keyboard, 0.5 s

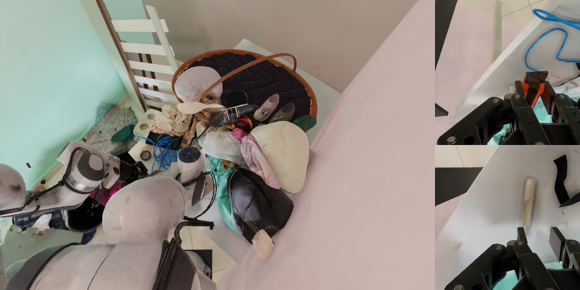R -89 905 210, -1 99 -12, 5 12 99, 33. L -303 867 246, 57 82 -9, 18 -2 98, 26. Camera 975, 0 90 44, 100 0 0

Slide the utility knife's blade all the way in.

R> d1 f6 s5 i1 q1 l6 x1 L> a22 r116 w68 k4 q21 j4 x25
